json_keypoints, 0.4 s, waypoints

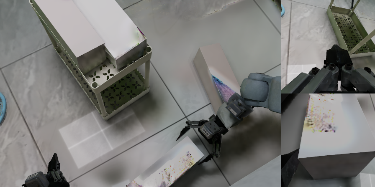R 218 -172 69, -13 83 -54, 99 16 1, 100. L 378 179 218, 81 -36 -47, -19 -91 38, 0. Camera 118 57 1185, 29 -17 -94, -50 -87 0
{"right": {"points": [233.3, -271.4, 134.0, 158.5, -181.2, 68.5, 277.2, -162.4, 69.3]}, "left": {"points": [281.1, 222.5, 273.9, 376.1, 170.0, 221.6, 379.9, 188.2, 214.1]}}

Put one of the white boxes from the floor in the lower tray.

{"right": {"points": [230.4, -263.4, 127.8, 154.9, -173.5, 62.4, 274.8, -154.5, 62.6]}, "left": {"points": [280.7, 222.7, 273.8, 375.6, 170.2, 221.6, 379.4, 188.4, 214.1]}}
